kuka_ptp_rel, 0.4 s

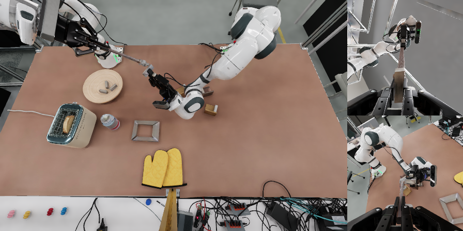R joints 73 -34 -45 -117 23 110 -46, 410 -236 543, -11 75 -66, 92 -17 -35, 8. L joints -22 55 -24 -86 -111 72 48, 412 -93 405, -34 -58 74, 38 64 67, 17. Camera 828 28 931, -35 -1 -94, 0 100 -1

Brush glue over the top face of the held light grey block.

R: PTP_REL {A1 0.66, A2 0.89, A3 -1.75, A4 1.34, A5 0.25, A6 -0.97, A7 -1.02}
R: GRIP(0.0)
L: PTP_REL {A1 0.04, A2 0.00, A3 -0.03, A4 -0.07, A5 0.05, A6 -0.01, A7 0.06}
L: GRIP(0.4)
